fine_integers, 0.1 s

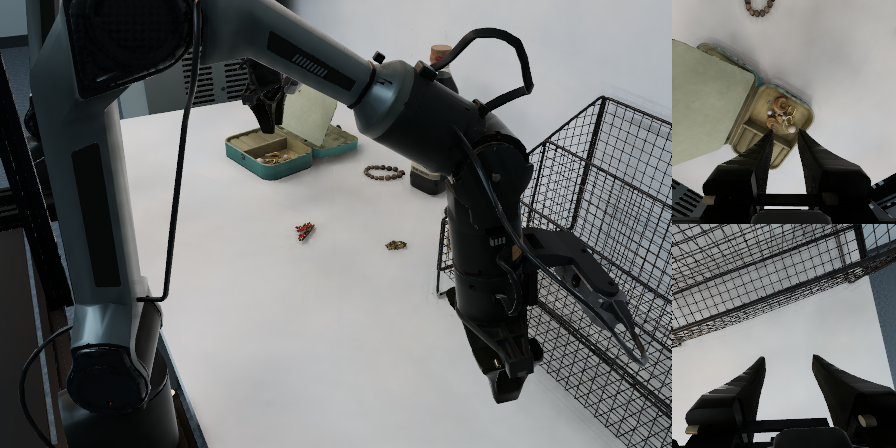R 315 -412 89, 17 -6 -98, -34 -94 0, 59. L 346 228 91, 7 -1 -100, -72 -69 -4, 28. Camera -8 -715 507, 38 76 -53, 89 -45 0
31513,-41154,8922,30518,-5286,2812,5892,34605,22842,9097,-28709,12335,-1118,2846

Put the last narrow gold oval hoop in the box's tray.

31518,-41152,8928,30522,-5290,2842,5953,33093,23189,13300,-28503,12107,-2456,4726
